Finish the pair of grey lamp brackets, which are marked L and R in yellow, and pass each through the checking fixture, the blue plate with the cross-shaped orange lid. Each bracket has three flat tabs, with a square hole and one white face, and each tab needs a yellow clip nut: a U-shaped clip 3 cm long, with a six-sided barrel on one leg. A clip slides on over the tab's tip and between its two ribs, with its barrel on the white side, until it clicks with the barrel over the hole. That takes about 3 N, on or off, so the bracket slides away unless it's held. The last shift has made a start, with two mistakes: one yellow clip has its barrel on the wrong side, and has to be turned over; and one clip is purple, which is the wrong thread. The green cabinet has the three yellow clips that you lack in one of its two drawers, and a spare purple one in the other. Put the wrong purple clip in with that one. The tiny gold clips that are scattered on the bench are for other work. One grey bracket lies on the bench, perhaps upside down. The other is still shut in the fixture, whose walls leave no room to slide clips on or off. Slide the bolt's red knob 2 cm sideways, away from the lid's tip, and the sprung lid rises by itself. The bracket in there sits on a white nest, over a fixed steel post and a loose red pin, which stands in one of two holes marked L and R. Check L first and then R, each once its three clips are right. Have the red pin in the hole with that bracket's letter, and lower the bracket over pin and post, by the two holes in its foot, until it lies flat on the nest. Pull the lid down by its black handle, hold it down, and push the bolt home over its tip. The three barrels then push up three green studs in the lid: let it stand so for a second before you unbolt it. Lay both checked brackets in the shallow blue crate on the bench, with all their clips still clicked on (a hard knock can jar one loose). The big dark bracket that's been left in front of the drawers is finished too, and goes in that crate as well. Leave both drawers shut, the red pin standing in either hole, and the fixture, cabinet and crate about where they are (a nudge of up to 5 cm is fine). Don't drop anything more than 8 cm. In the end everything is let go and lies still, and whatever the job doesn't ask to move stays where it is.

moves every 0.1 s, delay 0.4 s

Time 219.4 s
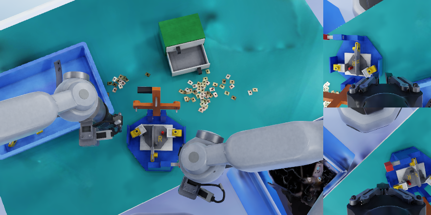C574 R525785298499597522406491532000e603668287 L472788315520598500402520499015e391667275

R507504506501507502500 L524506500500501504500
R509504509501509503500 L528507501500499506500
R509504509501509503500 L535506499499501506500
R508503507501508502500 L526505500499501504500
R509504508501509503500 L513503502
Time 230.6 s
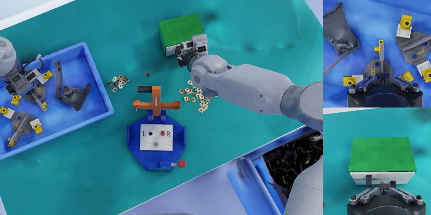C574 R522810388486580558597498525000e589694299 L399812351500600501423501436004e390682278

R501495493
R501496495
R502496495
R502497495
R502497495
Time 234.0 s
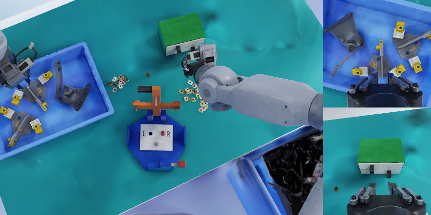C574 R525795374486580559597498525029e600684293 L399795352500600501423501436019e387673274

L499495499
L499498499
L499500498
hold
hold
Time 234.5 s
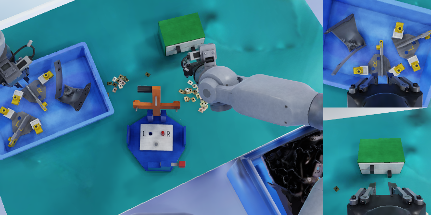C574 R525795374486580559597498525029e600684293 L399792352500600501423501436019e387672273

hold
hold
hold
hold
hold
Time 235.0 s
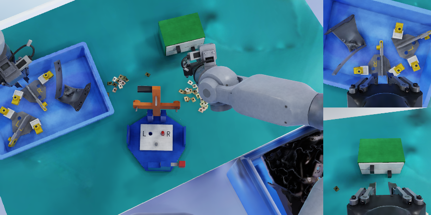C574 R525795374486580559597498525029e600684293 L399792352500600501423501436019e387672273

hold
hold
hold
hold
hold
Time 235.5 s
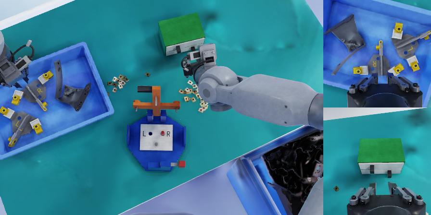C574 R525795374486580559597498525029e600684293 L399792351500600501423501436019e387672272

hold
hold
hold
hold
hold
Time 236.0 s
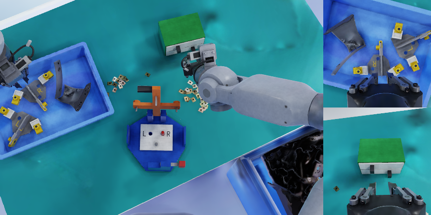C574 R525795374486580559597498525029e600684293 L399792351500600501423501436019e387672272

done
